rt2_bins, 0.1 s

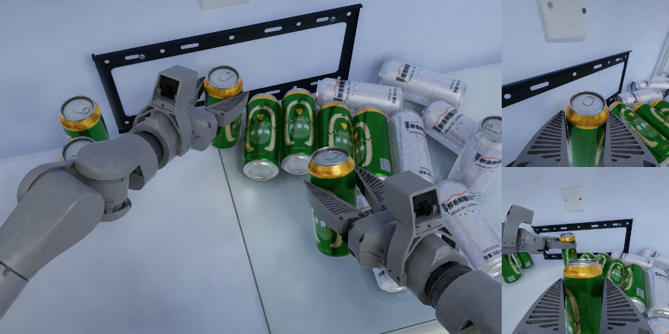R 475 -40 163, 78 47 -41, 48 -87 -8, 69. L 670 148 127, 86 -31 -41, -34 -94 0, 71. Camera 24 36 826, 57 6 -82, 10 -100 0

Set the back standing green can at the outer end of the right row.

0 128 128 128 128 128 128 193 128 129 132 128 128 128 192
